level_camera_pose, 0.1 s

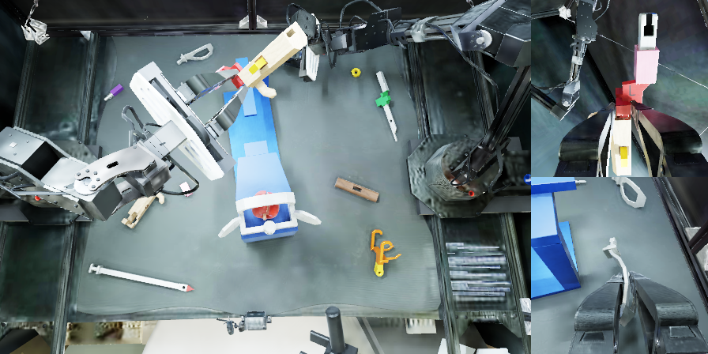R 30 748 504, -85 51 14, 10 -10 99, 4. L -35 400 231, 60 29 75, -62 -42 66, 14. Camera 812, 1 97 25, 100 -1 0
R508687376415551514510490599004 L491600308560529575438458566014

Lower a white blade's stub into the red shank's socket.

R506682379414548515513492599000 L490601310557533575431469566000
